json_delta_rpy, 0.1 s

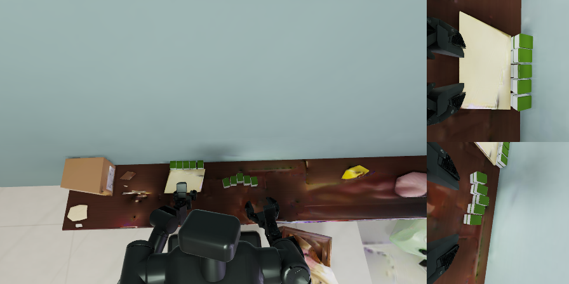R 268 -231 138, 80 11 -59, 15 -99 1, 82. L 339 142 22, 57 -1 -82, -2 -100 0, 51. Camera 72 -7 1395, 38 -1 -93, -5 -100 -1

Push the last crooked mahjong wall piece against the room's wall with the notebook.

{"right": {"position": {"x": 0.0, "y": -0.1, "z": 0.6}, "rotation": {"roll": 0.2, "pitch": 0.0, "yaw": -0.2}}, "left": {"position": {"x": 14.4, "y": 4.9, "z": -0.7}, "rotation": {"roll": 0.1, "pitch": 1.1, "yaw": -0.1}}}
